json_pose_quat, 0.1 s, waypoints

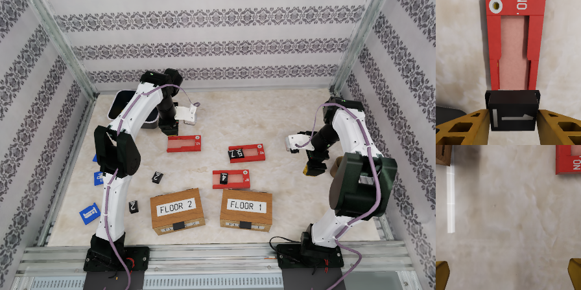R 279 -307 134, -1 32 -95, 100 6 0, 88. L 437 144 119, 6 -3 -100, -100 -3 -6, 33. Camera -167 -41 893, 56 2 -83, -1 -100 -3
{"right": {"position": [0.279, -0.307, 0.134], "rotation": [0.117, -0.677, -0.718, -0.113], "gripper": 0.088}, "left": {"position": [0.437, 0.144, 0.119], "rotation": [0.013, -0.717, 0.696, -0.032], "gripper": 0.033}}

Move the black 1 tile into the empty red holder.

{"right": {"position": [0.278, -0.307, 0.135], "rotation": [0.115, -0.680, -0.715, -0.114]}, "left": {"position": [0.449, 0.150, 0.077], "rotation": [0.009, -0.713, 0.701, -0.015], "gripper": 0.027}}
